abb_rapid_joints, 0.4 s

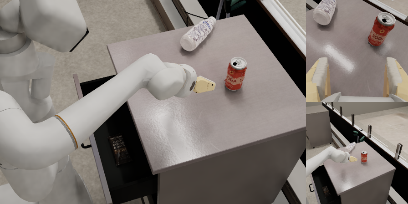R joints -18 -3 39 93 11 39 -22, 527 -88 115, 65 41 -64, 61 -79 11, 106. Camera 111 -797 1018, 22 58 -78, 93 -36 0
MoveAbsJ [-17.8,-2.9,38.7,93.2,10.6,38.8,-22.4], vmax, fine, tool0;
g_MoveTo 105.6;

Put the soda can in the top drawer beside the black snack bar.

MoveAbsJ [-16.8,-1.0,38.1,91.7,7.6,36.5,-17.5], vmax, fine, tool0;
g_MoveTo 105.7;
